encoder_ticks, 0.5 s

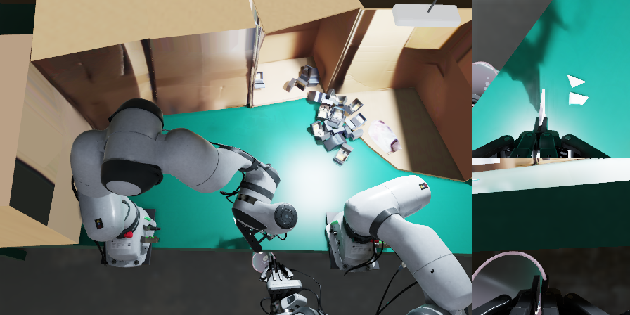R joints 22 -78 139 -125 20 122 138, -99 -132 -110, 92 11 -37, 8 -99 -10, 7. L joints -70 17 -23 -134 24 138 121, 0 -59 45, 17 16 -97, 78 58 23, 3. Camera -300 29 1284, 42 -1 -91, 2 -100 1
2296,1166,3625,623,2277,3440,3615,7,1250,2243,1789,529,2318,3613,3426,3

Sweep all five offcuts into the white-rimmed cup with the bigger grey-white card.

2296,1166,3625,623,2277,3440,3615,0,1308,2138,1829,361,2311,3705,3418,0
